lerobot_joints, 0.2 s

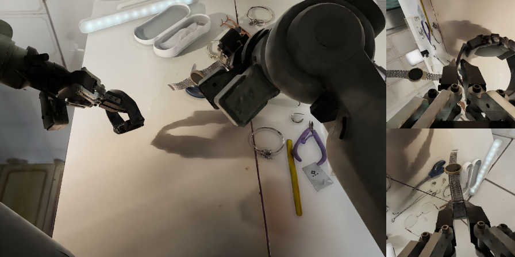R joints 1 41 -22 119 -28 18 -66, 489 -7 218, 45 54 -71, -3 81 59, 17. L joints 63 -13 -12 -128 43 -24 20, 396 128 108, 46 -68 -57, -7 61 -79, 8. Camera 42 -236 715, 50 33 -80, 55 -84 0
{"right_j1.pos": 0.7, "right_j2.pos": 41.0, "right_j3.pos": -22.2, "right_j4.pos": 119.2, "right_j5.pos": -27.8, "right_j6.pos": 17.9, "right_j7.pos": -66.2, "right_grip.pos": 19, "left_j1.pos": 63.2, "left_j2.pos": -13.2, "left_j3.pos": -11.8, "left_j4.pos": -128.1, "left_j5.pos": 43.0, "left_j6.pos": -24.3, "left_j7.pos": 20.0, "left_grip.pos": 9}

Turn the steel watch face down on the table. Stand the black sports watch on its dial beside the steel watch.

{"right_j1.pos": 2.5, "right_j2.pos": 43.2, "right_j3.pos": -25.3, "right_j4.pos": 118.0, "right_j5.pos": -38.2, "right_j6.pos": 31.8, "right_j7.pos": -61.0, "right_grip.pos": 0, "left_j1.pos": 58.3, "left_j2.pos": -17.8, "left_j3.pos": -8.6, "left_j4.pos": -127.7, "left_j5.pos": 60.2, "left_j6.pos": -33.3, "left_j7.pos": 16.6, "left_grip.pos": 0}
